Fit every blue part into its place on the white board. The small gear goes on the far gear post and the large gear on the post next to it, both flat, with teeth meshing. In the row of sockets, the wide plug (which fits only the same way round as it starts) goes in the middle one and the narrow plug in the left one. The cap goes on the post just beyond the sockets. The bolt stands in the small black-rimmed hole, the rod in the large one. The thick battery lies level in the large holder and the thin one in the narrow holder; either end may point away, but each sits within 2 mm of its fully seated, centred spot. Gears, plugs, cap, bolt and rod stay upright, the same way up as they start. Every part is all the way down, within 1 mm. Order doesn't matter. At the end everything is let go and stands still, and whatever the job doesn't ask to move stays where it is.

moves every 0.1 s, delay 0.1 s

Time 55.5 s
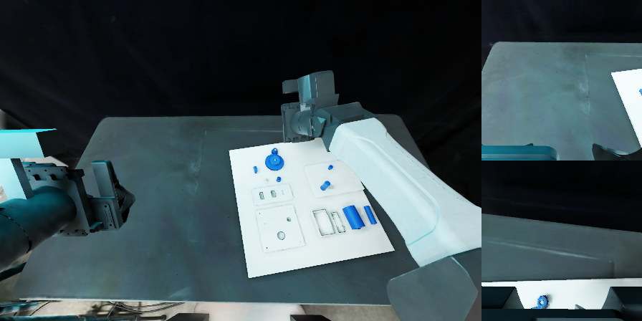C559 R540610338491573567599500514031 L440577276498566575600501502074

R543485494499496499500
R529488493499496499500
R529490495499497499500
R532490498500497499500
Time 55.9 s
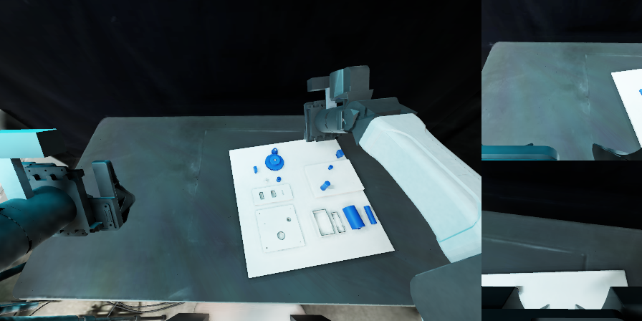C559 R552610337492576564599499514031 L440577276498566575600501502074

R539492499499497499500
R533490502
R535494504501498499500
R533503502499497499500
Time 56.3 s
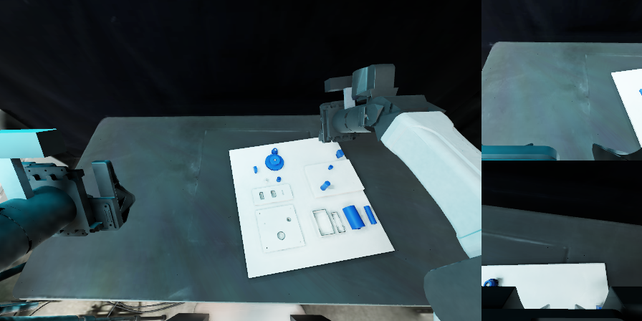C559 R564610336492578562599498515031 L440577276498566575600501502074

R532509500497497500500
R527512501497497500500
R524516500497498500500
R519516500497497500500
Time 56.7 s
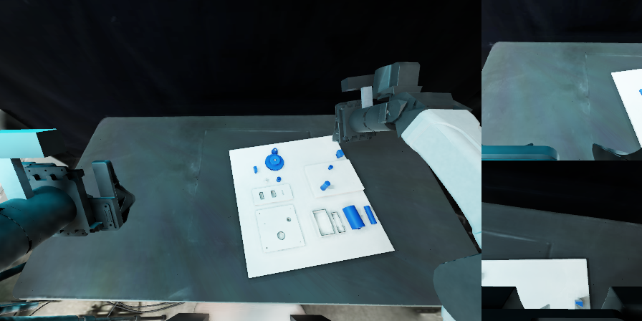C559 R573611335492580560599498515031 L440577276498566575600501502074

R516514499498498500500
R515513499
R513512499499499500500
R509515498497499500500
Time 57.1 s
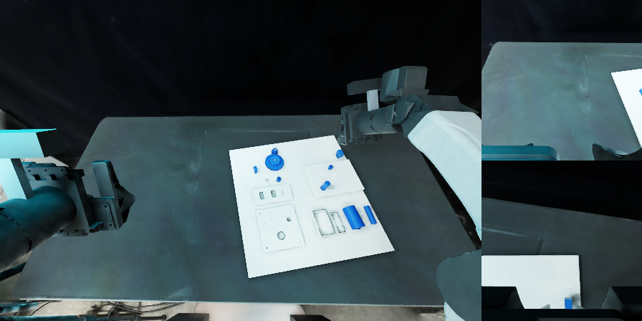C559 R577613335492580559599498516031 L440577276498566575600501502074

R506519496496499501500
R504521495496499501500
R505523495496499501500
R506526494495499501500
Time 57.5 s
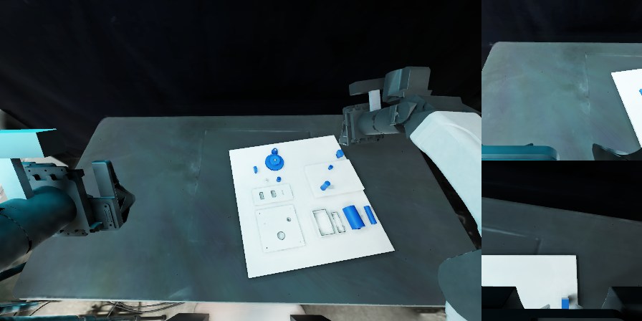C559 R577614335491580559598498517031 L440577276498566575600501502074

R506523494496500501500
R505521495496500501500
R504520495496500501500
R503516496497500501500
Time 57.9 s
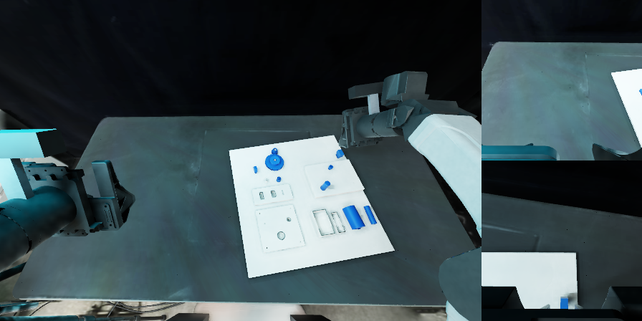C559 R578616335491581558598498517031 L440577276498566575600501502074

R503516496497500501500
R503516496497500501500
R503513497497500500500
R503510498
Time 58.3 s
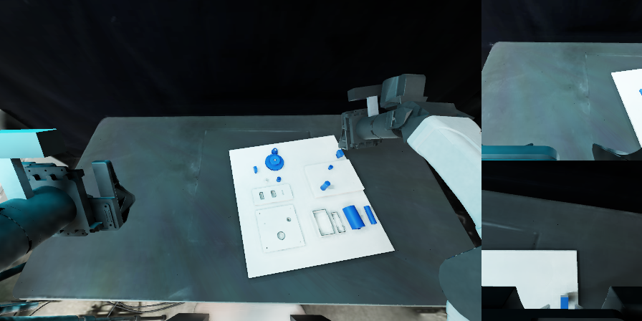C559 R578618334491582557599499517031 L440577276498566575600501502074

R501506499
R500502499
hold
hold
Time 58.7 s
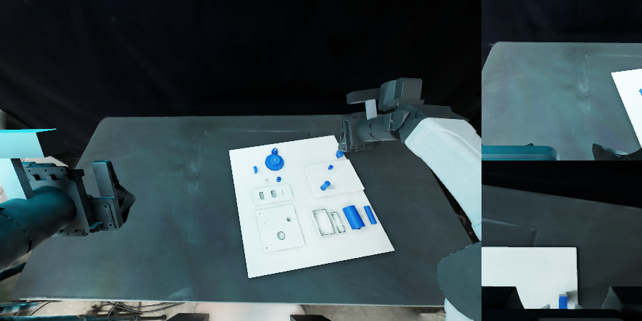C559 R579620333491583555598499518031 L440577276498566575600501502074

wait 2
R501504500499500500500
R502509499497500501500
R502509499
R501509500
R501504502500500500500
R500501503
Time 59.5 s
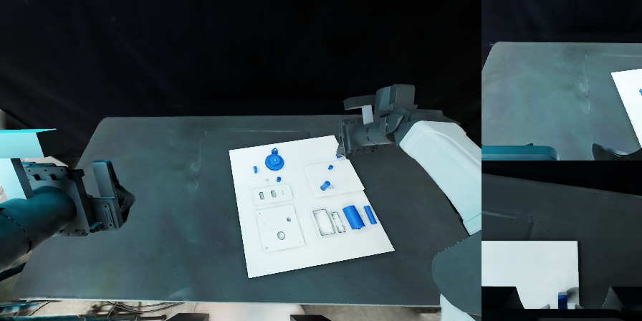C559 R579625332490585552598501517031 L440577276498566575600501502074

R500503503500500500500
R500505501
R500507500
R499507501
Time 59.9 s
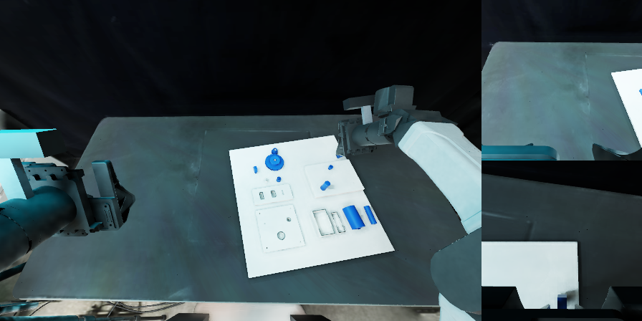C559 R579626332490585552598501517031 L440577276498566575600501502074

R500504501
R500504500
R500504499
R499504499
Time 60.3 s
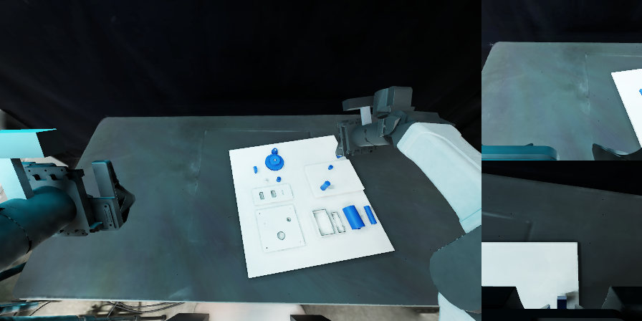C559 R579626333490584553598500517031 L440577276498566575600501502074

R499503499
hold
hold
hold
hold
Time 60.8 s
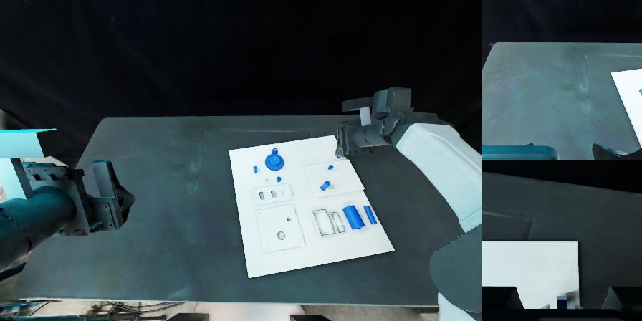C559 R579627333490585552598500517031 L440577276498566575600501502074

hold
hold
hold
R500499500500500500469
R500500500500500500469
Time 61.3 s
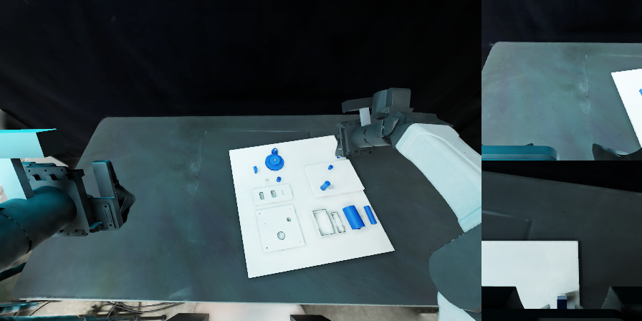C559 R579627333490585552598501517015 L440577276498566575600501502074

R500499501500500500485
R500499500500500500491
R500499501500500500491
R500499501500500500491
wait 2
R500479502504500500491
R501460504507500499491
R497444505510500499491
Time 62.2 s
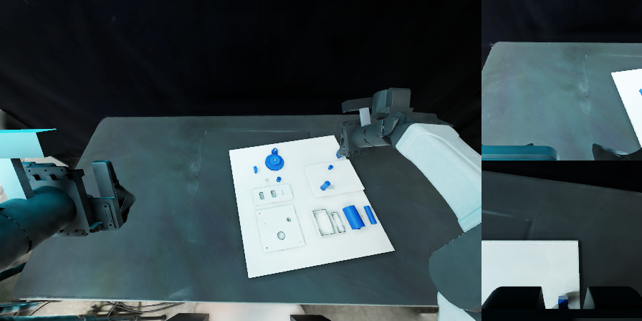C559 R579627332490585551598501517009 L440577276498566575600501502074

R494428508513500499491
R495429511514500498491
R485432504513500499491
R473443492510500499491
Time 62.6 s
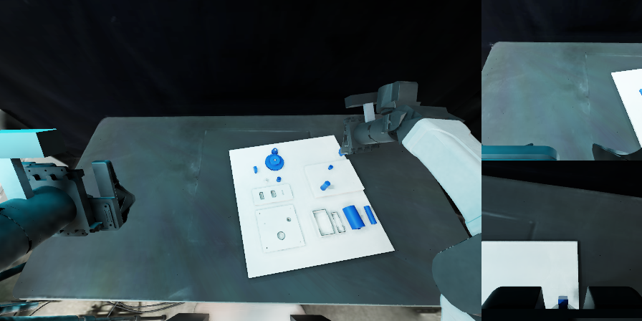C559 R579619332490584554598500517009 L440577276498566575600501502074

R467455485507500500491
R461470480504500500491
R461481477503501500491
R463486474502502500491
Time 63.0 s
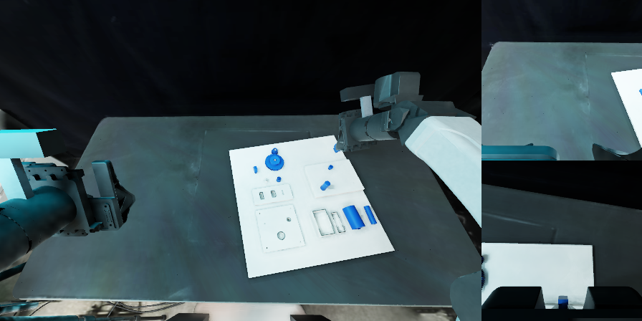C559 R568614327489583555598500520009 L440577276498566575600501502074

R474483481503503500491
R474477483505503501491
R471474483506503501491
R466474479506503501491
